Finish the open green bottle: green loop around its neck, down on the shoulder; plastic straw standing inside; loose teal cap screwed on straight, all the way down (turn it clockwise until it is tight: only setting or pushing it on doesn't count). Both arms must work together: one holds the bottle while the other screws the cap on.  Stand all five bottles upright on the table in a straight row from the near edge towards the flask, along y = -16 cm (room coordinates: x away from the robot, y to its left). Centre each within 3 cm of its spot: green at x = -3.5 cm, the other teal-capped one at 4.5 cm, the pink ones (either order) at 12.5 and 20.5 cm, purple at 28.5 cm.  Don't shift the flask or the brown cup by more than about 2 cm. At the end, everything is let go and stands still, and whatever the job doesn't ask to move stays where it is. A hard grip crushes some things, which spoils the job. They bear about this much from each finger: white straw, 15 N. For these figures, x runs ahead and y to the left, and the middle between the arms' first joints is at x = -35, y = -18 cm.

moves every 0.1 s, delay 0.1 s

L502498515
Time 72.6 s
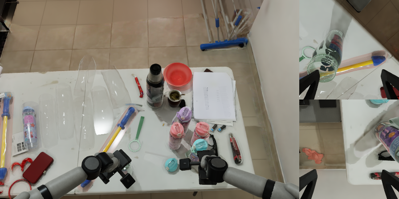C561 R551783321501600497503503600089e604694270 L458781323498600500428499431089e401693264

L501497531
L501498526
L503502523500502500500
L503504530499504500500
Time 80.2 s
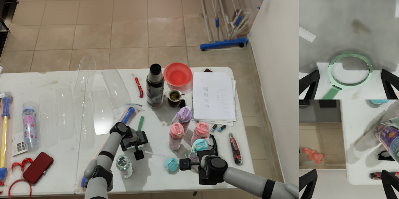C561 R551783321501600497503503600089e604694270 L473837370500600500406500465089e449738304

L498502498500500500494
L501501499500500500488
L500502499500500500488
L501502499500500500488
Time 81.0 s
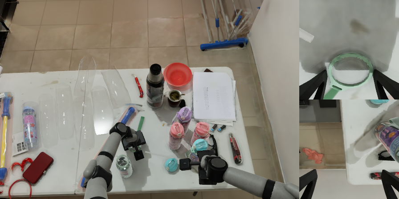C561 R551783321501600497503503600089e604694270 L473837370500600500406500465066e449739304

L501500500500500500494
L500498499500500500494
L500494500500500500504
L501473498
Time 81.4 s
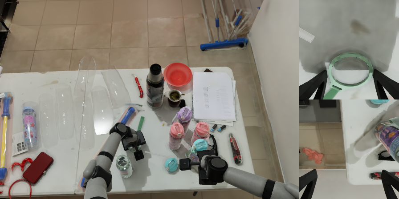C561 R551783321501600497503503600089e604694270 L473837369500600500406500465066e447738303

L501450500
L497439501503495502500
L493437503506489505500
L495445494506486507500
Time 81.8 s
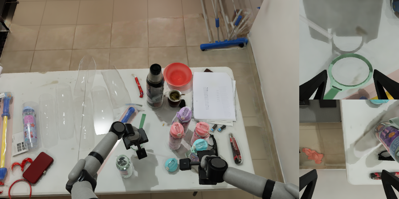C561 R551783321501600497503503600089e604694270 L476820367500600501408500461066e434734299

L497452490506484507500
L498458487506484507500
L497461487506484507500
L497463488506483506500
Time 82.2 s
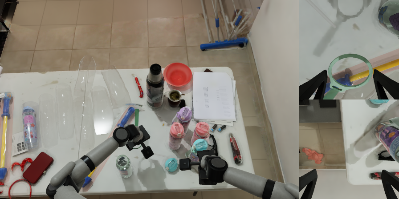C561 R551783321501600497503503600089e604694270 L477803362490599508420496441066e422727293

L497466487506483506500
L496470484506484507500e494473500
L494471484507484507500e497468502
L491469484508484507500
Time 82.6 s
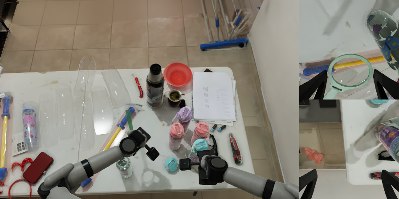C561 R551783321501600497503503600089e604694270 L476792352478597510439494421066e418719291

L490469482508484507500
L488477475506486506500
L488484473504489505500e499469499
L488487479504491504500e502467500
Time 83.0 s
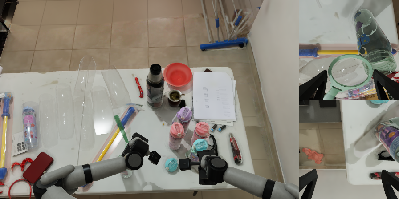C561 R551783321501600497503503600089e604694270 L471784341467594511458496409066e417711291

L490485490505495502500
L494489492504498500500
L493494490
L493496492e502480498
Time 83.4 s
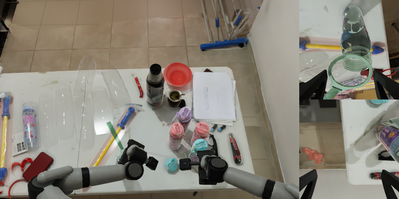C561 R551783321501600497503503600089e604694270 L468782335465593512463498407066e417703289

L496495496502500501500e505478501
L496495503
L499498507502500499500
L497501505
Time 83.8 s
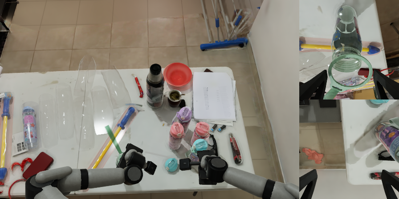C561 R551783321501600497503503600089e604694270 L467781333465593513462499407066e417699289

L497502504e502491501
L496504502499500499500e503489501
L497501505
L500498506
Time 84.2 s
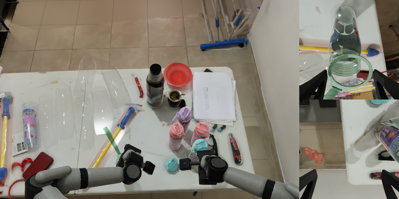C561 R551783321501600497503503600089e604694270 L466784333467594511464498407066e417698289

L499498504
L500498503
L500497503
L500497503
L501497503
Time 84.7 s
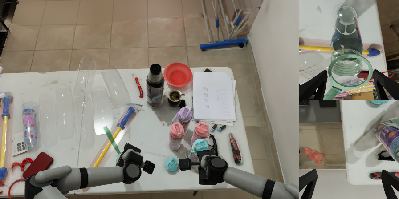C561 R551783321501600497503503600089e604694270 L466784333467594511464498407066e417698289

L500498503
L500498502
hold
hold
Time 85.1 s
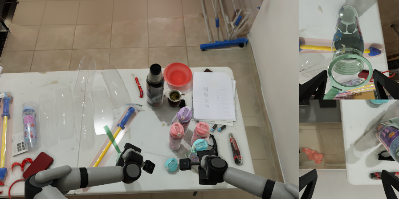C561 R551783321501600497503503600089e604694270 L466783334467594512463499407066e417697289

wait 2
L499501502500500499500
L498502503
L498502504
L497505501499500499500
L498506501
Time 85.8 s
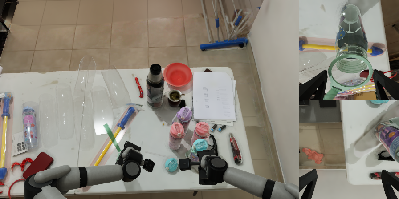C561 R551783321501600497503503600089e604694270 L466783336468594513462500407066e417697289

L497506501
L498505500e501498501
L498503500e500496499
L496501502
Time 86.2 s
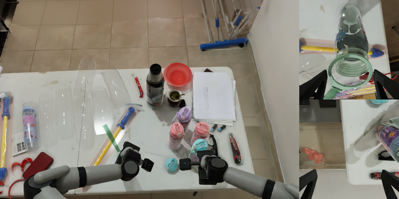C561 R551783321501600497503503600089e604694270 L465785336469594512463500407066e416698288

L497500502500501499500
L495501501
L494501501500499499500
L495501501
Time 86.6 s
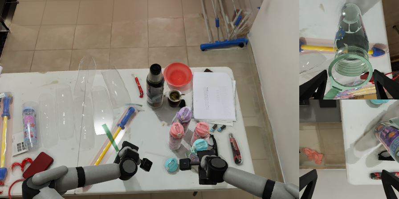C561 R551783321501600497503503600089e604694270 L463785337469594512462500407066e415697287

L496501502500500498500
L495502501
L495502500498500497500
L497503499497500495500
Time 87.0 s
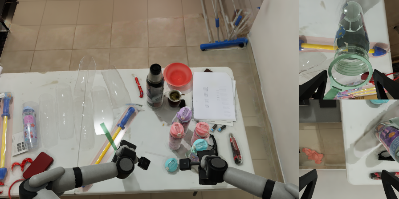C561 R551783321501600497503503600089e604694270 L462785338471595512462500407066e414697286

L497502500498500495500
L498503498498500495500
L499503498498500494500
L499503498497500494500
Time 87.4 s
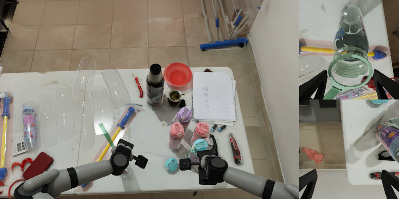C561 R551783321501600497503503600089e604694270 L460786339478597509463500407066e412697283

L499504498497500494500
L500504498497500493500
L499505498497499493500
L499506498497499493500
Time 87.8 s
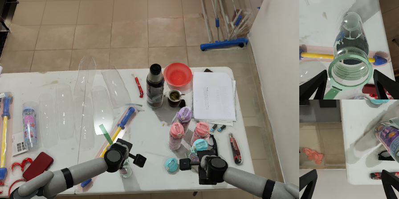C561 R551783321501600497503503600089e604694270 L461786338487599506462500407066e409697280

L501507497497500494500
L499508498497500495500
L500507498498500495500
L500506498499496496500
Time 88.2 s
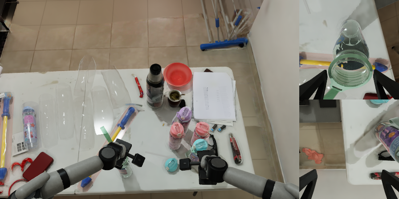C561 R551783321501600497503503600089e604694270 L461788338497600502462500408066e408698279

L500506497498492496500
L501506498499489497500
L499505499500488499500
L501505498499487499500
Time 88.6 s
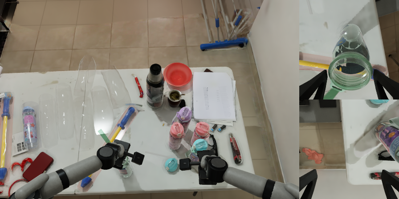C561 R551783321501600497503503600089e604694270 L461790338500600500472500404066e407700279

L502505499499486499500
L503505499500486499500
L503506497500486500500
L504503497500492500500
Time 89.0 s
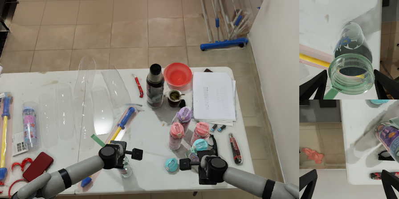C561 R551783321501600497503503600089e604694270 L459792338500600500493500400066e408702280

L505501498
L502500499
hold
hold
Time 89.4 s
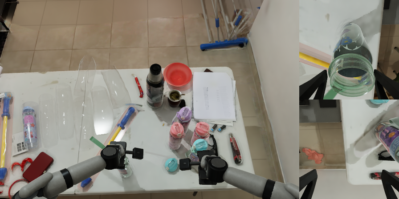C561 R551783321501600497503503600089e604694270 L460793337500600500497500400066e408704280

hold
hold
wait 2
L499500501500500500490
L497500502
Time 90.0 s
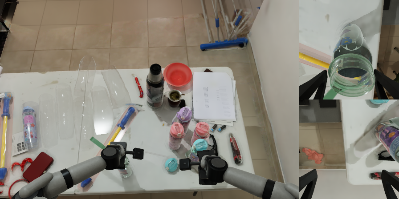C561 R551783321501600497503503600089e604694270 L461793337501600500497500400066e408704280

L498500502500501500523
L499501501500501500523
L500501500500501499516
hold
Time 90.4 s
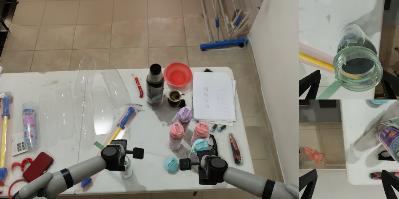C561 R551783321501600497503503600089e604694270 L461792338501600500497500400086e408704280

hold
hold
hold
L500481499
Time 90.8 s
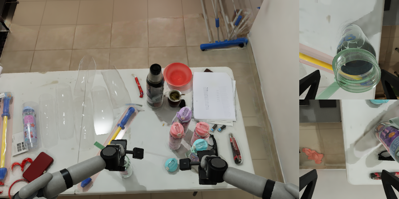C561 R551783321501600497503503600089e604694270 L461792338502600500497501400087e408703280

L499462499
L497465500503497495500
L494479501506494489500
L490499492505493485500
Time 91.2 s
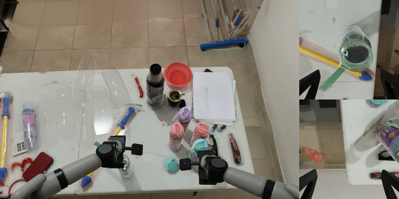C561 R551783321501600497503503600089e604694270 L460780339510599506500506400087e405697274

L490506487504493484500
L491507489504492484500
L491505493505492485500
L492507492505493484500
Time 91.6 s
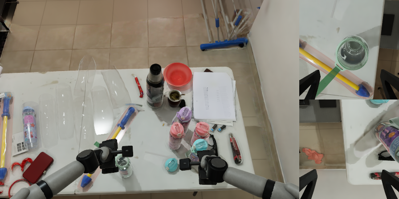C561 R551783321501600497503503600089e604694270 L459782335533593514512510401087e401693264

L491508492505493484500
L489510493505492485500
L489512493505491485500
L491513491505492484500
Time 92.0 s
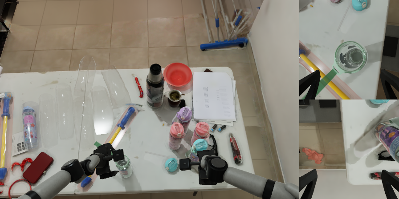C561 R551783321501600497503503600089e604694270 L458783333551583524522515404087e400690259

L491513491505492485500
L491513491505492485500
L492514491505493484500
L491516491504493484500
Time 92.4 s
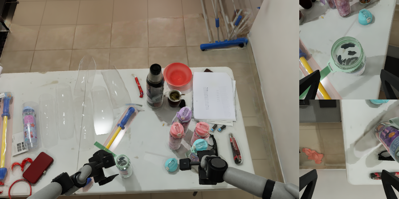C561 R551783321501600497503503600089e604694270 L456787331566566537535516408087e399693257

L492517491504492484500
L496517492505493483500
L496519491505493483500
L495521491505493483500
